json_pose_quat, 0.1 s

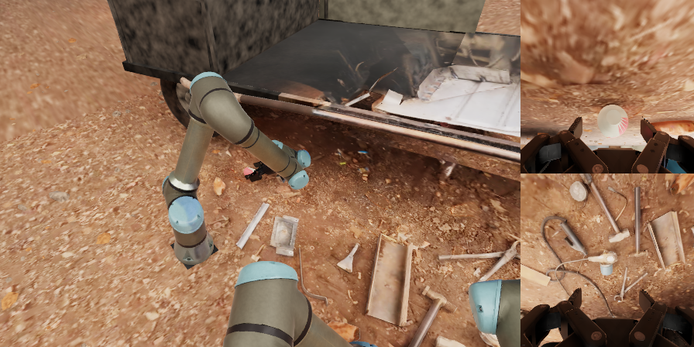R 376 -470 423, 49 -2 -87, 3 100 -1, 88. L 412 587 26, -34 74 -58, -91 -42 0, 87. Camera -256 -338 1103, 45 57 -69, 79 -62 0
{"right": {"position": [0.376, -0.470, 0.423], "rotation": [0.254, 0.013, 0.967, -0.008], "gripper": 0.088}, "left": {"position": [0.412, 0.587, 0.026], "rotation": [0.246, -0.750, 0.479, 0.383], "gripper": 0.087}}

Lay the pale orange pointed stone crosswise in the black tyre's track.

{"left": {"position": [0.411, 0.586, 0.034], "rotation": [0.245, -0.753, 0.472, 0.388], "gripper": 0.088}}
